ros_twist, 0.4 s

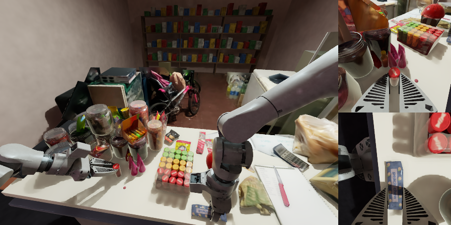R 281 -143 23, -1 -4 -100, 98 -21 0, 38. L 444 282 65, 38 -63 -67, -86 -51 0, 25. Base. Camera 52 24 627, 84 0 -54, -1 -100 0

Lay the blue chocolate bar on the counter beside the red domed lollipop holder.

right_twist: {linear: {x: -0.004, y: 0.001, z: -0.007}, angular: {x: 0.00, y: 0.00, z: 0.00}}
right_gripper: {position: 0.034}
left_twist: {linear: {x: 0.000, y: 0.000, z: 0.000}, angular: {x: 0.00, y: 0.00, z: 0.00}}
left_gripper: {position: 0.020}
cmd_vel: {linear: {x: 0.000, y: 0.000}, angular: {z: 0.000}}
